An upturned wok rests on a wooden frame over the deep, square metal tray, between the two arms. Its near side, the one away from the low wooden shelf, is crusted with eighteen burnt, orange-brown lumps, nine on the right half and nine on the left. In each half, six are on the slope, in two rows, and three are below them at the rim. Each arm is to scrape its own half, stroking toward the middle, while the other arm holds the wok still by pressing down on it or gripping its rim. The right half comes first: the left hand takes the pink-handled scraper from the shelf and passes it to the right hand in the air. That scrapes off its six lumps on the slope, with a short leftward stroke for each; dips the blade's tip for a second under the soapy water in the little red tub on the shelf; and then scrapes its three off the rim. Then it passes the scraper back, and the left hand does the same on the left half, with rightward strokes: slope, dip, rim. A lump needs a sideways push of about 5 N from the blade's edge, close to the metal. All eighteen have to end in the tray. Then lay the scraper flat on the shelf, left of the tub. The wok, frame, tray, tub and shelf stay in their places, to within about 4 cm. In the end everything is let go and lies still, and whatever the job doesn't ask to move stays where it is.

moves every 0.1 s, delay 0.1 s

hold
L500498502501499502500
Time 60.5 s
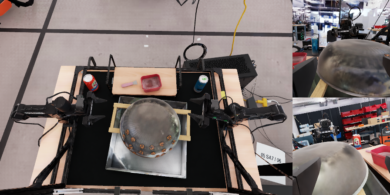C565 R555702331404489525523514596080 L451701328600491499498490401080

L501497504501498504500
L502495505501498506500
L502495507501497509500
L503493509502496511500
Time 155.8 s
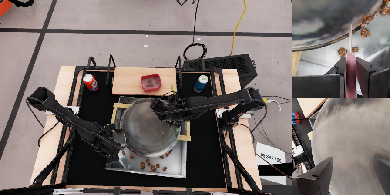C565 R516706324451582530573558463050 L470726286535594496519489403010

R501504500 L508500493
R500503500 L508500494
R500503500 L508500494
R501503500 L509500493
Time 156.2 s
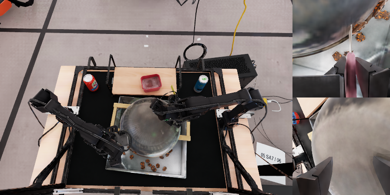C565 R516706324451582530573558463050 L473726283535594496519489403010

R500503499 L500499488500494500491
R500504500 L490498484500487500491
R500504499 L497501487500485500491
R501503500 L511502494500486500491
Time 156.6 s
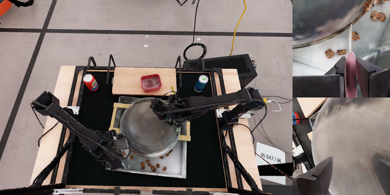C565 R516706324451582530573558463050 L472725278535594500530489405010

R501503499 L516503501500490500491
R500504500 L512503502501495500491
R501503500 L510501500
R501503500 L510501497
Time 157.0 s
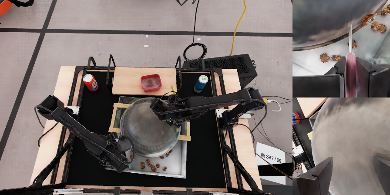C565 R516706324451582530573558463050 L477726278535594504541489410010

R500504500 L509501495
R500504499 L509500495
R500504500 L509500495
R500504499 L510500495
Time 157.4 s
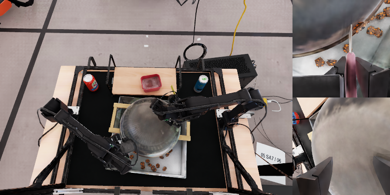C565 R516706324451582530573558463050 L480727276534594505541490409010

R501503500 L503493495499500498491
R501503500 L495488497
R501503499 L485479501499500498491
R500504500 L480473504499500497491
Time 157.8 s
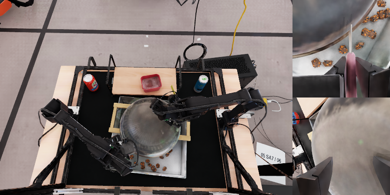C565 R516706324451582530573558463050 L480723274536593504541488409010

R500504500 L478471507499500497491
R501503500 L478471507499500497491
R501503499 L478471508
R500504499 L477471508500500498491
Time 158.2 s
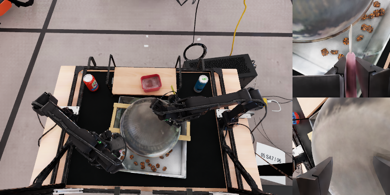C565 R516706324451582530573558463050 L472711277540592502540485410010

R500504500 L477470509500500498491
R500504500 L479470508499500497491
R501503500 L487483505
R500503499 L496495502
